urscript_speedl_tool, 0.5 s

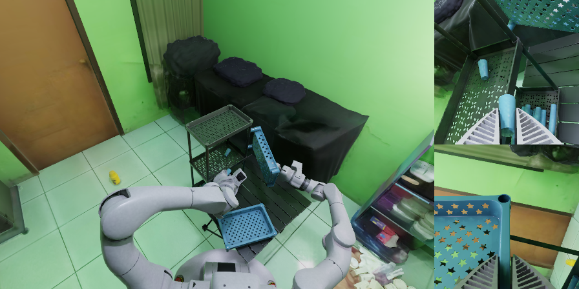R 279 957 803, -84 -6 54, 5 98 20, 13. L 67 865 639, 8 60 80, 66 57 -49, 17. Camera 1187, 2 72 70, 100 -2 0

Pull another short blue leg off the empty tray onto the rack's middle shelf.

speedl(in_tool([0.000, -0.001, 0.000, 0.00, 0.00, 0.00]), a=5) # right
rq_move(255) # right
speedl(in_tool([-0.020, -0.036, 0.036, 0.08, -0.14, -0.04]), a=5) # left
rq_move(246) # left
